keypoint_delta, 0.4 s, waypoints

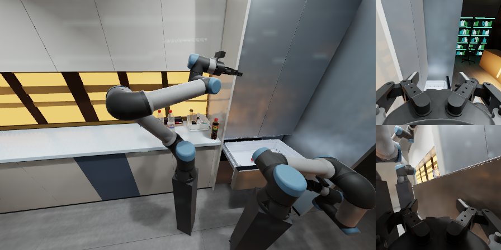R 826 776 559, -88 -18 45, 42 17 89, 85. L 298 55 733, 97 23 12, 12 -1 -99, 85. Camera 666, 0 49 87, 100 0 0

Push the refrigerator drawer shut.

R496500529502501504498499496 L498520511497512507495514498
